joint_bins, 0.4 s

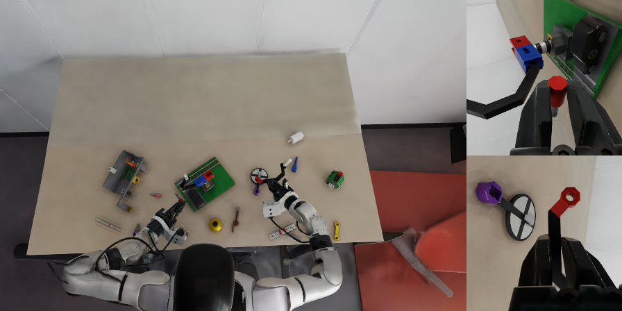R joints -25 -62 24 9 -23 -27 16, 351 -161 78, 70 52 -48, 45 19 87, 10. L joints -34 95 -75 -44 29 23 14, 259 123 96, 74 -54 -41, -26 34 -90, 14. Camera 26 -43 1092, 38 1 -92, 4 -100 1

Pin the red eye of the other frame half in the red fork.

91 143 145 157 71 96 95 0 128 128 128 128 128 128 128 0
